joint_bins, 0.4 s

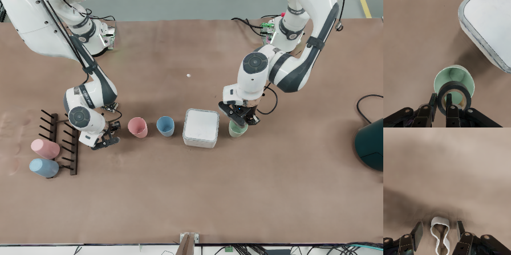R joints 12 30 4 -118 -4 137 0, 509 -376 19, -20 -8 -98, 35 -94 0, 51. L joints -16 15 -18 -119 19 136 4, 519 237 166, 11 10 -99, -75 -65 -15, 14. Camera 873 34 1054, -35 -1 -94, 0 100 -2

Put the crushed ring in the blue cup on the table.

128 128 128 128 128 128 128 155 129 128 127 128 128 128 127 1
